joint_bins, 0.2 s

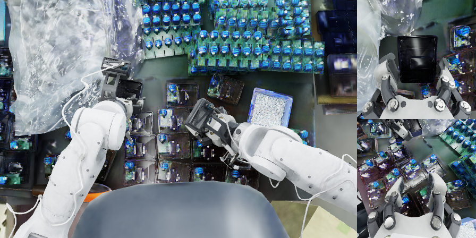R joints -60 -29 34 -125 -41 3 29, 353 -67 130, 47 67 -57, 82 -57 0, 49. L joints 72 -78 -61 -109 79 18 -81, 429 110 87, 48 -12 -87, -24 -97 0, 80. Camera 189 -17 1010, 18 -1 -98, -7 -100 0

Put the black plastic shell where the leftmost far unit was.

128 128 128 128 128 128 128 107 123 122 133 136 131 130 129 82
